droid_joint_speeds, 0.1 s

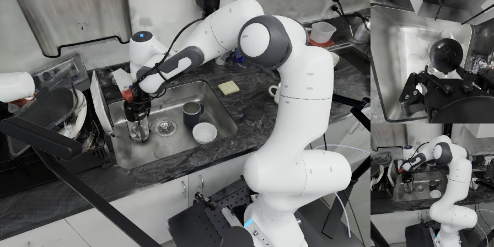R joints -28 33 46 -112 -33 140 129, 625 176 221, 10 5 -99, 99 -8 9, 87. Camera -153 403 997, 57 -32 -75, -49 -87 0

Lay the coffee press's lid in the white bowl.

[0.00, 0.00, 0.00, 0.00, 0.00, 0.00, 0.00, 0.01]
